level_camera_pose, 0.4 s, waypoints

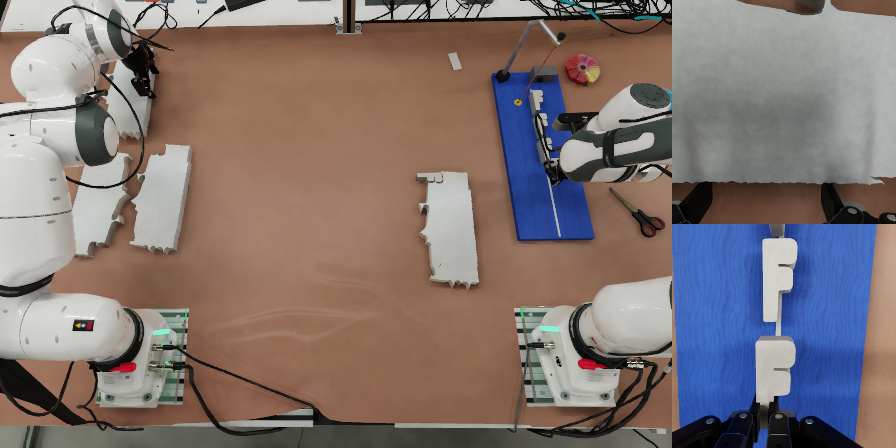R 558 982 460, 0 100 0, 100 0 3, 10. L -589 1032 819, 1 100 0, -3 0 100, 88. Camera 1047, -2 94 33, 100 2 0
R639745365500600500600500503010 L353758455501600500497500600088

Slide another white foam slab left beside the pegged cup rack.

R639745365500600500600500503000 L353759454500600499500501600088
